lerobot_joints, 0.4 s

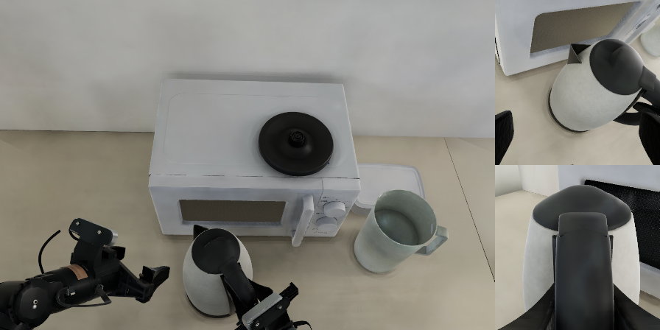R joints 65 87 -18 37 -53 -16, 233 -26 172, 77 57 -28, 59 -80 -1, 30. L joints -15 60 -50 -31 50 21, 248 148 275, 48 -51 -71, -45 -84 30, 97. Camera -2 -1 981, 54 -5 -84, -2 -100 4
{"right_j1.pos": 65.0, "right_j2.pos": 86.6, "right_j3.pos": -18.5, "right_j4.pos": 37.3, "right_j5.pos": -52.7, "right_j6.pos": -15.7, "right_grip.pos": 30, "left_j1.pos": -14.6, "left_j2.pos": 60.1, "left_j3.pos": -50.2, "left_j4.pos": -31.3, "left_j5.pos": 49.8, "left_j6.pos": 21.2, "left_grip.pos": 97}

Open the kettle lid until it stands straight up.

{"right_j1.pos": 65.7, "right_j2.pos": 90.8, "right_j3.pos": -16.9, "right_j4.pos": 33.3, "right_j5.pos": -57.3, "right_j6.pos": -12.2, "right_grip.pos": 0, "left_j1.pos": -15.9, "left_j2.pos": 77.9, "left_j3.pos": -63.1, "left_j4.pos": -40.8, "left_j5.pos": 56.9, "left_j6.pos": 27.9, "left_grip.pos": 93}
